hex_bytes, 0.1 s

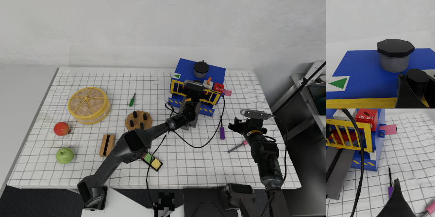R 353 651 369, 11 58 81, 99 0 -14, 44. L 186 666 591, 31 10 95, 95 3 -31, 22. Camera 910, 2 84 55, 100 -2 0

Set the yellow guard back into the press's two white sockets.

8008008008008008008FA7F9801800800800800FFF
